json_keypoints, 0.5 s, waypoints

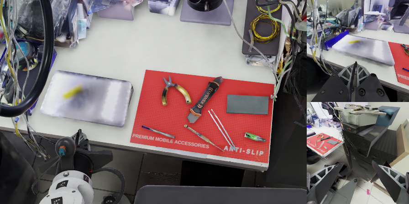R 262 -398 146, 75 31 -58, 40 -92 2, 82. L 346 286 31, 84 19 -51, 22 -98 0, 3. Camera 26 12 856, 43 12 -89, 7 -99 -10
{"right": {"points": [171.5, -435.6, 215.3, 241.5, -351.0, 145.0, 282.2, -444.7, 147.0]}, "left": {"points": [245.0, 263.7, 93.1, 348.0, 274.8, 31.5, 343.1, 297.3, 31.5]}}

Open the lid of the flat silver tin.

{"left": {"points": [252.3, 262.8, 84.2, 355.0, 275.4, 22.6, 350.7, 295.0, 22.6]}}
